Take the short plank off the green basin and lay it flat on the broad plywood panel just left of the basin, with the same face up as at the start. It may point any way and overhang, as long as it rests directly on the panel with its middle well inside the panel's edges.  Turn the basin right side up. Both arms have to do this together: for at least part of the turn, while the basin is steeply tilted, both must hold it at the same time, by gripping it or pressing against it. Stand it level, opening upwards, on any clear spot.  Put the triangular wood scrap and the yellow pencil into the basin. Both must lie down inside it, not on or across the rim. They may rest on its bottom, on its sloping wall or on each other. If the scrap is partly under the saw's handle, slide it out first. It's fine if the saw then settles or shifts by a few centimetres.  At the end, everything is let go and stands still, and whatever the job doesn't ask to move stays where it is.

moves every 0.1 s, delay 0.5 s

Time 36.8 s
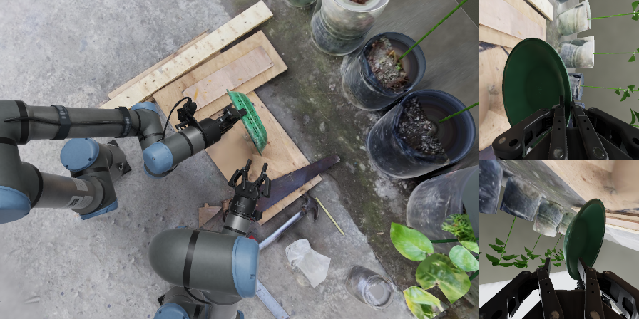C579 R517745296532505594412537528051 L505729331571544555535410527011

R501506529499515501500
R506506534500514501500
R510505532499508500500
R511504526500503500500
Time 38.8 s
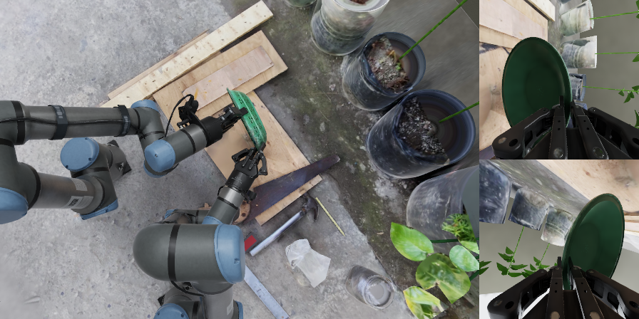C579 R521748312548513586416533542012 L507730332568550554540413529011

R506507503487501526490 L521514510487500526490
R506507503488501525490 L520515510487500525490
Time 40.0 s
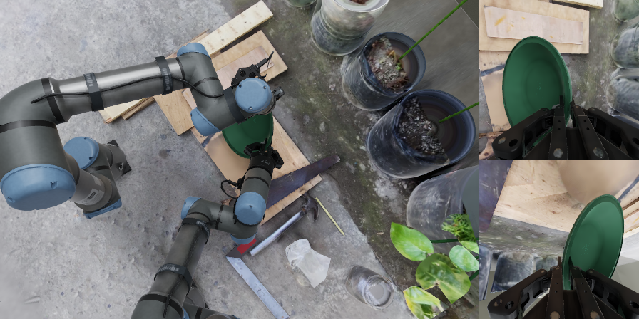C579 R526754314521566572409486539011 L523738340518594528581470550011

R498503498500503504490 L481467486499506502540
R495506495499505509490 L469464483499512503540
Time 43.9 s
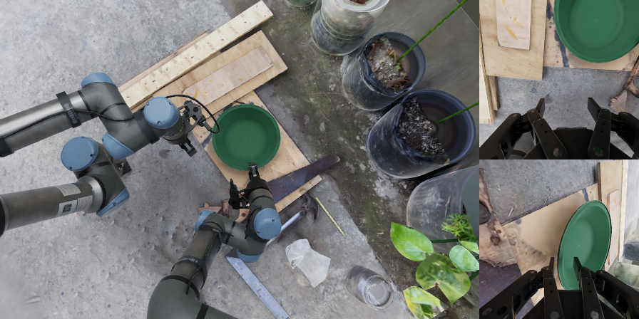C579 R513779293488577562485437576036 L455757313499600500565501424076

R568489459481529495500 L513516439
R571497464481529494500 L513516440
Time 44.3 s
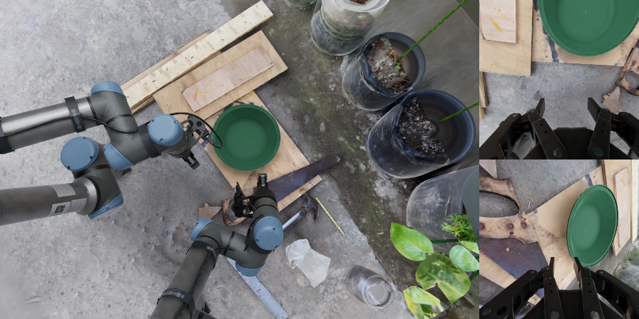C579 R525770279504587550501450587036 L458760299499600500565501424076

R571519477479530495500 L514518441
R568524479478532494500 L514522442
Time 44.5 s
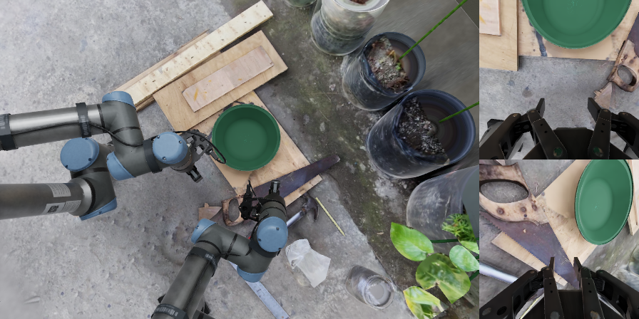C579 R537768271515592536517461591036 L460763288499600500565501424076

R556532486478532494500 L510532458
R545536490479531494500 L507540473
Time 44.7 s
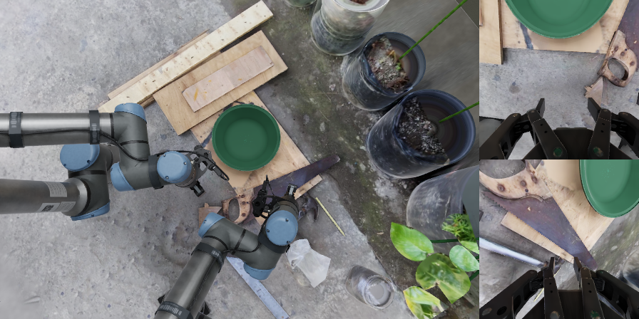C579 R554770264526595516536475590036 L463767274499600500565501424076

R529531496484524495500 L502538490
R521523498488518496500 L501530495
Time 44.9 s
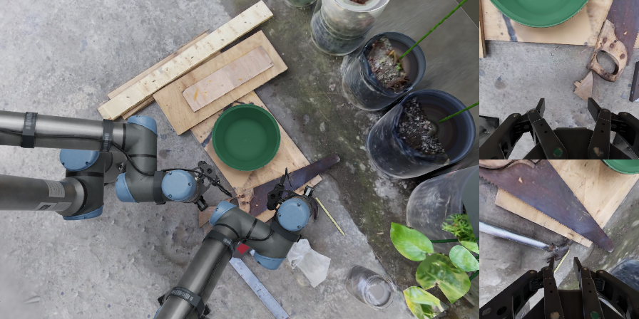C579 R564772261530595503548482586036 L465769266499600500565501424076

R510510499494509498500 L500514500
R505504500498504499500 L500506500
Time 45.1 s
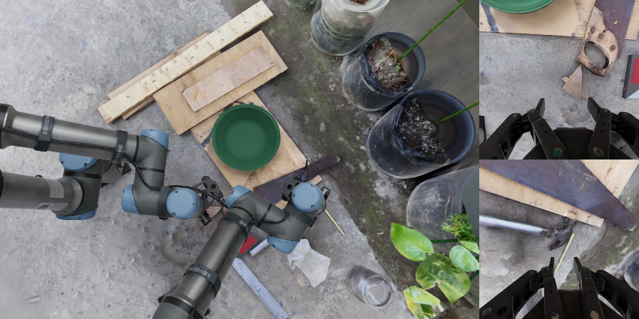C579 R577779257532592478568494573036 L468776256499600500565501424076

hold
hold
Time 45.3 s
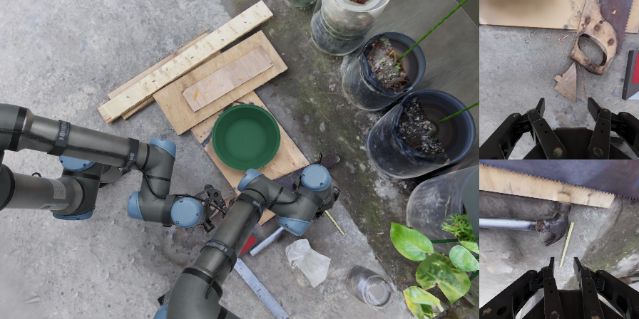C579 R581784257530589466577498564036 L468782254499600500565501424076

R501498501
R501498501
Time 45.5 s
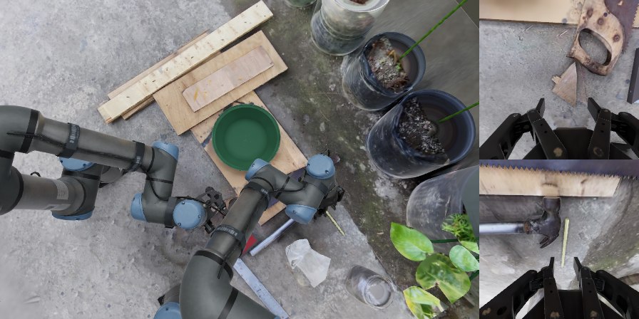C579 R584787256529586459582500558036 L468786254499600500565501424076

R501498501
R501498501
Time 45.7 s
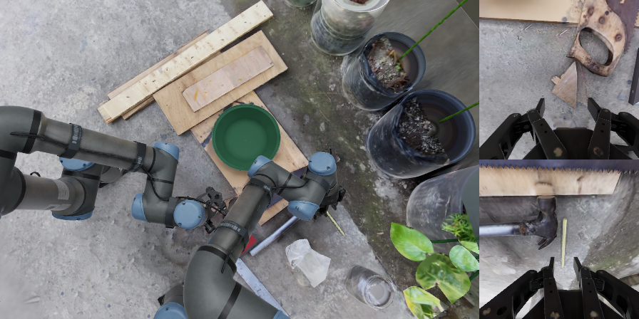C579 R584788256529586459582500558036 L468785254499600500565501424076

R501498501
hold
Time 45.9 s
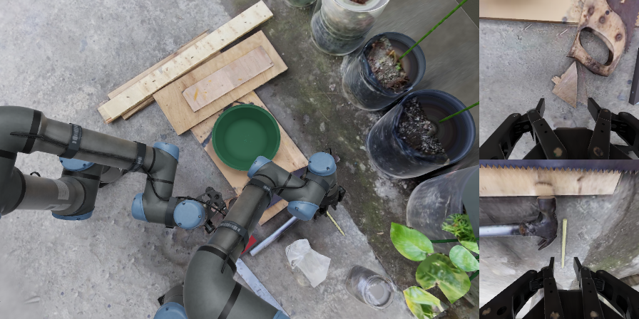C579 R584787256529586459582500558036 L468786254499600500565501424076

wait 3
R505509493 L499510499
R510517488 L499520499
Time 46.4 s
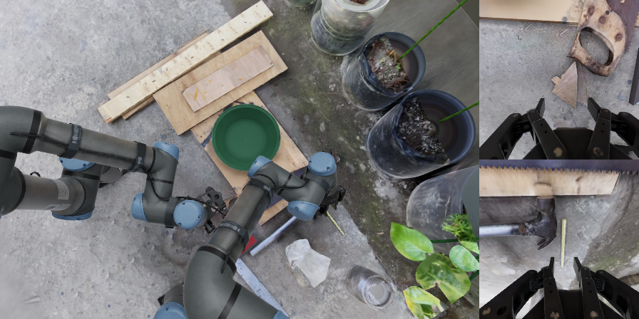C579 R584787257529587459582500558036 L468786254500600500565501424076

R512525483 L499531499
R511527483 L499533499
R508522486 L499527499
R506516490 L499519500
R502508496 L500509500
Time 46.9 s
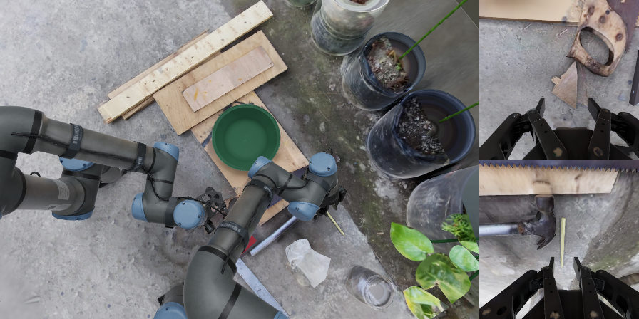C579 R586790254529587459582499558036 L468790254500600500565500424076

R500505498 L500504500
R499502499
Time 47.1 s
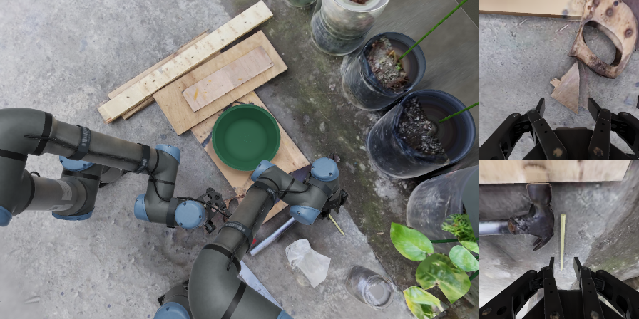C579 R588795251529587459582499558036 L468796253500600500565500424076

R499502499
hold
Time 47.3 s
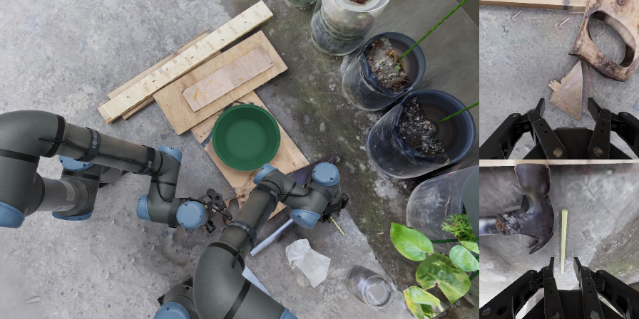C579 R589797250529587459582499558036 L468799253500600500565500424076

hold
hold
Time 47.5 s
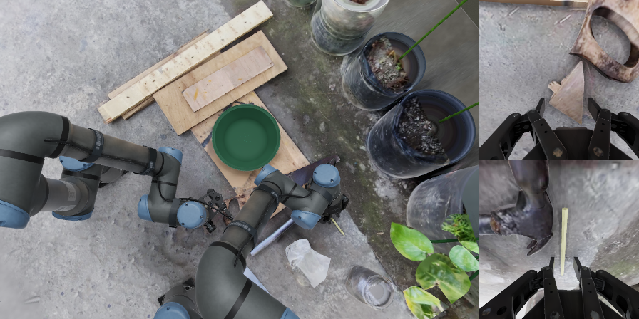C579 R589797250529587459582499558036 L468799253500600500565500424076

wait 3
R500500500500499500464 L500500500500501500460
R501500501500499500464 L500500500500501500460
R501500501500500500464 L500500500500500500460
R501500501500500500480 L500500500500500500460
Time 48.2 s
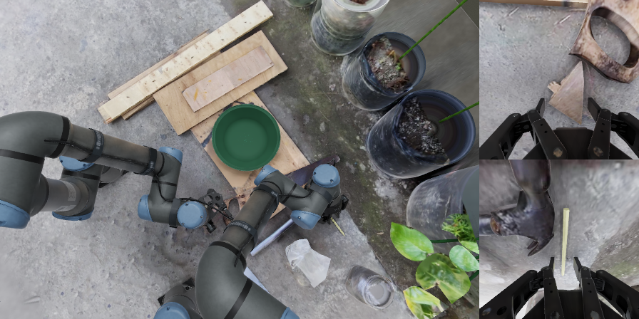C579 R589797249529587459582500558036 L468799253500600500565501424076

R500500500500500500495 L500500500500500500460
R500500500500500500495 L500500500500500500460
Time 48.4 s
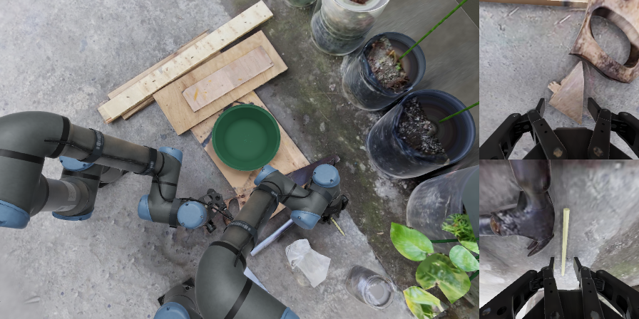C579 R589798249529587459581500558028 L468799253500600500564501424067

R500500500500500500495
R500496500 L492496500
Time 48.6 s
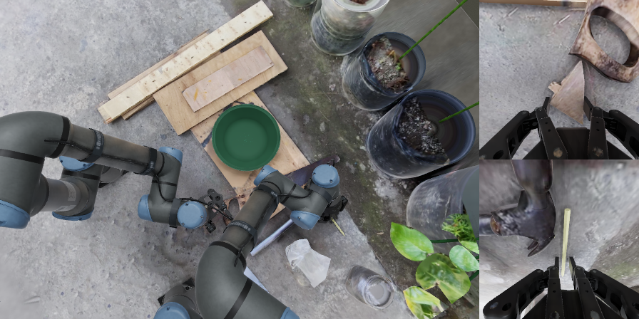C579 R589798250529587459581500558005 L468799253499600500564501423059

R500492500 L484493499
R500485501 L482471503
